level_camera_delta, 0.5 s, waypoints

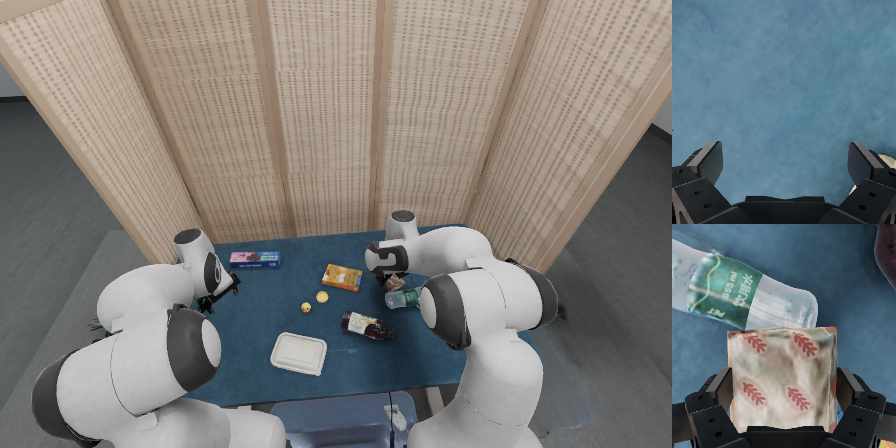R 183 976 666, 0 100 -1, -86 0 -51, 69. L -398 916 545, 0 100 0, -66 0 -75, 85. Camera 1103, -2 71 70, 100 3 0

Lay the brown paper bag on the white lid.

R330497378500456500460 L500500500
